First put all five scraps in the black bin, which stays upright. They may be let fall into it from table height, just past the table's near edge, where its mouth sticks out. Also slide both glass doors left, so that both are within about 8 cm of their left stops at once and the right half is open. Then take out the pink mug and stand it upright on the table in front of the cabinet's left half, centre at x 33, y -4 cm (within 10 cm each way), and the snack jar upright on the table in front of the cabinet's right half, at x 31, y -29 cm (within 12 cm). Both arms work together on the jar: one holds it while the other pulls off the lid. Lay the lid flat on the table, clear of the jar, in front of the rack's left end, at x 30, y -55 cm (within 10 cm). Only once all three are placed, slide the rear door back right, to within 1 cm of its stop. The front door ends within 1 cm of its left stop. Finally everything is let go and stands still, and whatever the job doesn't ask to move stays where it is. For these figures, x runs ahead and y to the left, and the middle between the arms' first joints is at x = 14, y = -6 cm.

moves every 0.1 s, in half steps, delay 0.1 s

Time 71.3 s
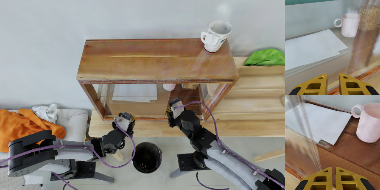C560 R526693342457542580588498548000 L483691332542521588590502457008

R508478509512504510500 L519464525504458501494
R531478513516510511500 L509474535503466504500
R546510526514520499500 L490488543503474504500
R554536537514528489500 L486490545503480504500
R543548545509528482514 L467486551504476501500
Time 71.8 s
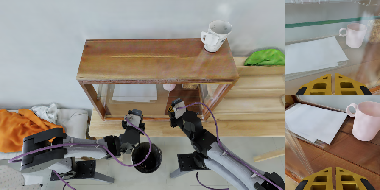C560 R529695343460541582590499544000 L490686335527519594596501472000

R544544553507532482509 L457474555506470499500
R542502572519536494525 L457466551507468497500
R540474584529538503517 L458464547509468494500
R535452599539540511532 L452468546507468497500
R528438609546540516523 L443468545508468499500
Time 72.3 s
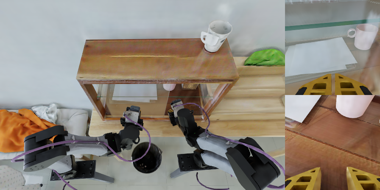C560 R535711349478553582594490532027 L487687339522519596597501477000

R514424617551538523534 L431468543508468499500
R504412621556536528523 L418468542508470499500
R488416608555528531525 L397470538508472499500
R481428593551524531514 L380472535508474499500
R480448569539518525507 L388472531508476499500
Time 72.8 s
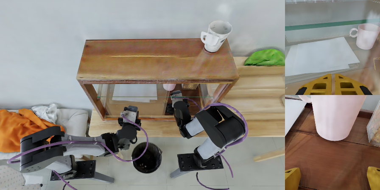C560 R537711365490541591598490515078 L485687339522519596597501477000

R483460552530514519500 L406474530506478499500
R490460534525510516500 L441482519504486501500
R494462521521510512500 L467490506500492502500
R501466514516510509500 L473500487499494506500
R502468512514508510500 L475510466496498511500
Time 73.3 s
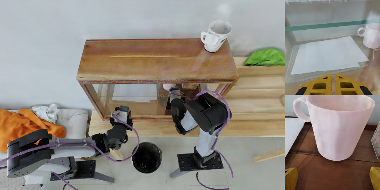C560 R534709373491531595599496510084 L475686339522519596597501477000

R502472512514508508500 L455514445489506516500
R502472512514508508500 L440516432483512519500
R502476510511508506500 L424512433481512520500
R501484506507506505500 L425516435479514520500
R503494504 L429526438480516522500
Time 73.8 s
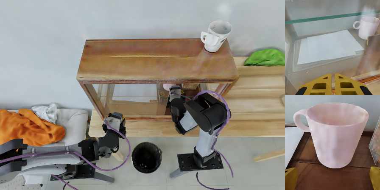C560 R534706375493525596600498507084 L469684328529524592595502469000

L430530440480516524500
L437528447484514521500
L445522453485514517500
L459518467490510512500
L469510477493506507500
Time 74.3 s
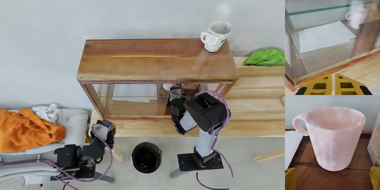C560 R534705375494524597600499506084 L461683317540532586591500458000

L479512488496502509500
L483512495498500509500
L484508499498500509500
L486504499
L486504501
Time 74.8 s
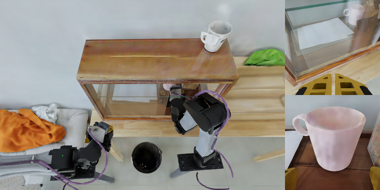C560 R534705375494524597600499506084 L459683315542534584589500455000

L488502500
L490500502
L492498501
L496496503
L498494502
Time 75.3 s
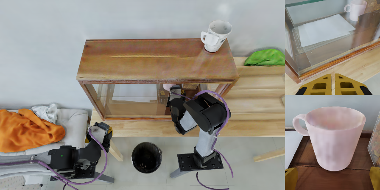C560 R534705375494524597600499506084 L458685314541536584589503455000

L500494502
L500494502
L502494502
L502494502
L502494502
L500494502
L500494502
L502494500
L502494500
L502496500
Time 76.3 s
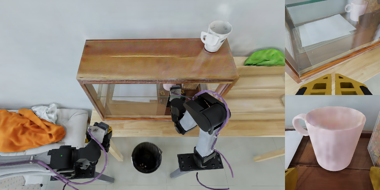C560 R534706375494524597600499506084 L458684314541536584589503455000

hold
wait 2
R499508514500502498500
R498518533498504498500
R497522547498506498500
R500520555500508500500
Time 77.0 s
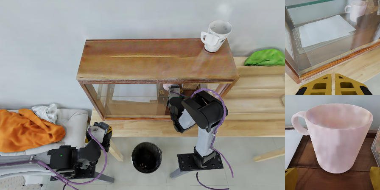C560 R533708378495525597600499506084 L458684314541536584589502455000

R504514556502508500500
R506510556504508501500
R507504548504508501500
R506502542504506501500
R504500524
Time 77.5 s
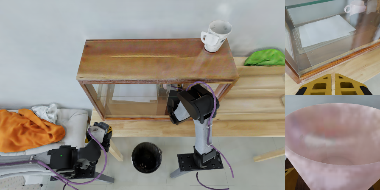C560 R533710389499524597600500501084 L458684314541536584589502455000

R506502511
R506504501
R506504501
R506502501500502500476
R506500501502502500476
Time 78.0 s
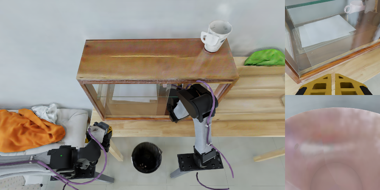C560 R533710392500522597600500500080 L458684314541536584589502455000

R514480485507506505484
R519460470510508508484
R547464434506520511484
R570468404501532514490
R586476382497544515490
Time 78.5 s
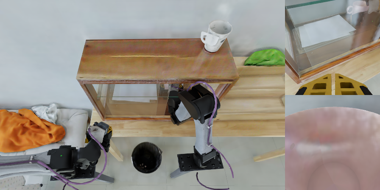C560 R537710386503524597600501496077 L458684314541536584589502455000

R586482370492550514490
R578486363494552509490
R576488360493554505490
R564492372496548499490
R560496383497542494490
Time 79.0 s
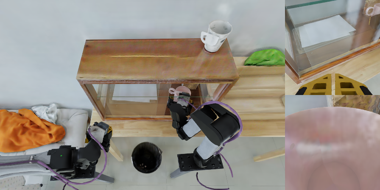C560 R547707362523530592596505474077 L458684314541536584589502455000

R554500396499534486490
R553500401501528482490
R548498408503520475490
R545494412505512473490
R540494417508502466490
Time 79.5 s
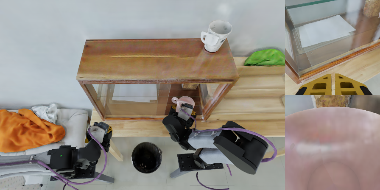C560 R549704346532529590594503465077 L458684314541536584589502455000

R536492422509492464490
R515494426511474459490
R495494432511460459490
R450498438510448476490
R416498444509444492490
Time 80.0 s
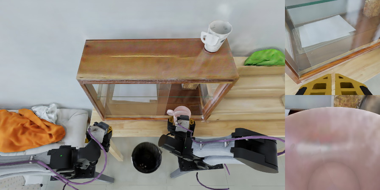C560 R544704333518525595598492484077 L458684314541536584589502455000

R392496455505452507490
R375490464502460520490
R369484474499468527490
R362478479496470531490
R369476484497472529490
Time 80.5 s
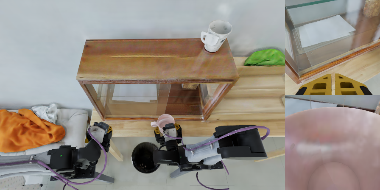C560 R521707324483527595598492520077 L458684314541536584589502455000

R374474489499472527490
R378474492502472524490
R382470498504472524490
R385468503509472525490
R390464508513472526490
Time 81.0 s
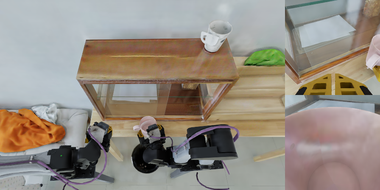C560 R500708322466528590593500536077 L458684314541536584589502455000

R401470512515476524490
R409472515516478521490
R434488516513486514490
R456508516509492506490
R479520510504496499490
